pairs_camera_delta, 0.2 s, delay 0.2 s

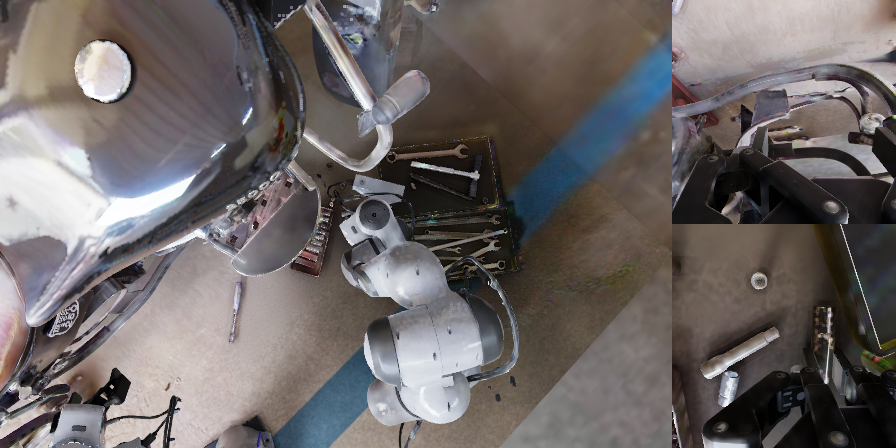R 110 -9 1420, 8 3 100, 96 26 -8, 19. L -488 326 998, -25 -32 91, -86 51 -6, 89. Camera 1399, 1 -10 -100

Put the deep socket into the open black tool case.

R: position x=+1 y=+1 z=-2 rotation rx=+0.0 ry=-0.1 rz=+0.1 grip=-19
